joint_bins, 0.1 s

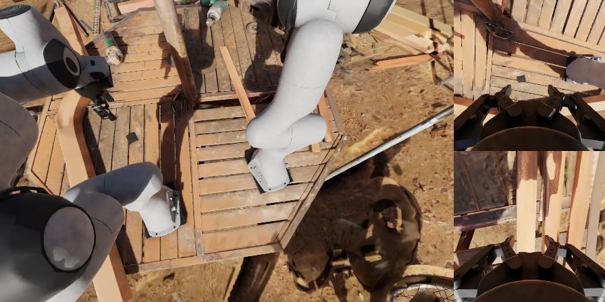R joints -16 16 -29 -145 19 159 -82, 304 -618 57, 0 -3 -100, -41 -91 3, 70. L joints 0 -40 -1 -155 0 113 45, 324 269 307, -3 0 -100, -100 0 3, 85. Camera -181 1 864, 33 -12 -94, -35 -94 0

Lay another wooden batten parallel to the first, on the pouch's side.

119 135 129 143 135 119 115 209 128 128 128 128 128 128 128 255
